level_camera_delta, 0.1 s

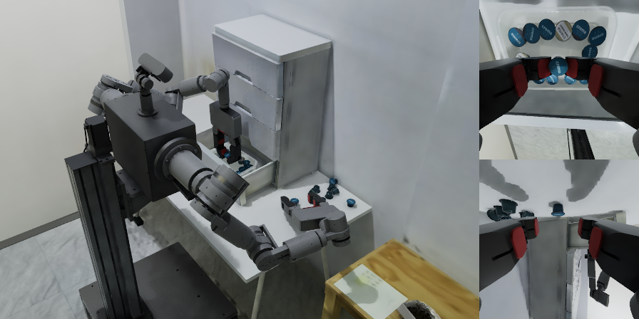R 251 1253 1527, -21 35 91, -97 -1 -22, 106. L -55 1238 1807, 4 100 4, 60 1 -80, 3. Camera 1316, 0 56 83, 100 0 0

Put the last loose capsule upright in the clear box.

R498514514500501500499 L502516501499500501497
